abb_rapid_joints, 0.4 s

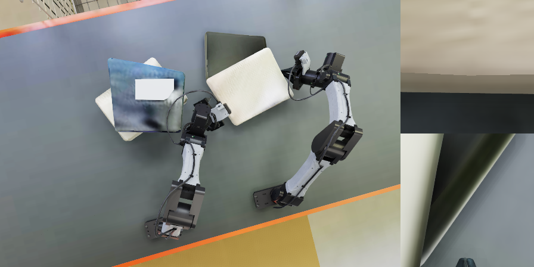R joints -31 139 108 -49 -50 -50, 491 -368 49, 49 61 -63, 52 -78 -35, 0. L joints -28 118 65 7 20 35, 416 -57 38, 41 -62 -67, -90 -39 -19, 83. Camera 338 123 1106, -1 -9 -100, -24 -97 9
T_ROB_R: MoveAbsJ [-30.6,139.1,108.2,-48.8,-50.5,-50.4], vmax, fine, tool0;
T_ROB_R: g_MoveTo 0.0;
T_ROB_L: MoveAbsJ [-28.1,118.2,65.3,7.2,20.5,34.8], vmax, fine, tool0;
T_ROB_L: g_MoveTo 83.5;

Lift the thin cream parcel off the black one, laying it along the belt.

T_ROB_R: MoveAbsJ [-30.1,136.9,107.9,-48.5,-52.7,-51.3], vmax, fine, tool0;
T_ROB_L: MoveAbsJ [-28.4,118.9,67.0,6.8,21.8,35.3], vmax, fine, tool0;
T_ROB_L: g_MoveTo 82.2;
